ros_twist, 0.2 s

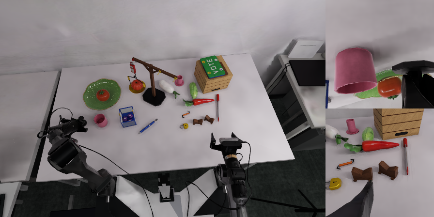R 171 -308 132, 93 -5 -36, -7 -100 -3, 99. L 335 456 86, 62 -13 -77, 43 88 19, 16. Camera -148 1 1034, 49 -1 -87, -7 -100 -3

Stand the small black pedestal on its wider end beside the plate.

right_twist: {linear: {x: 0.000, y: 0.000, z: 0.000}, angular: {x: 0.00, y: 0.00, z: 0.00}}
right_gripper: {position: 0.099}
left_twist: {linear: {x: 0.088, y: 0.063, z: -0.026}, angular: {x: -0.32, y: -0.12, z: 0.29}}
left_gripper: {position: 0.000}
